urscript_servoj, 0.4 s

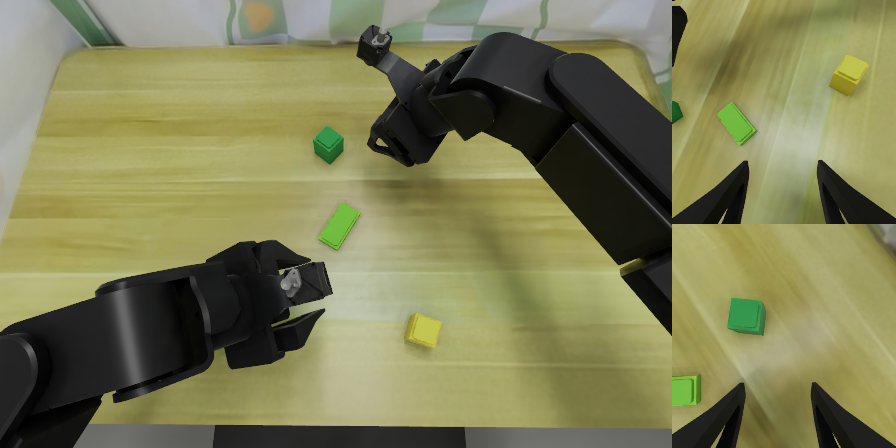R joints -45 16 48 -58 -39 29 54, 559 -51 75, 28 43 -86, 84 -54 0, 51. L joints 10 -21 -28 104 24 -41 -58, 345 41 99, 31 -60 -74, -94 -31 -15, 52. Camera 290 3 473, 32 2 -95, 3 -100 -1
servoj([-0.7940, 0.2721, 0.8426, -1.0079, -0.6735, 0.5004, 0.9416]) # right
rq_move(126) # right
servoj([0.1822, -0.3622, -0.4899, 1.8233, 0.4129, -0.7152, -1.0116]) # left
rq_move(123) # left

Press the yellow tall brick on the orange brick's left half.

servoj([-0.7671, 0.2350, 0.8213, -1.0072, -0.6430, 0.3908, 0.9254]) # right
rq_move(123) # right
servoj([0.2865, -0.2794, -0.6127, 1.7355, 0.4663, -0.7910, -1.0889]) # left
rq_move(122) # left
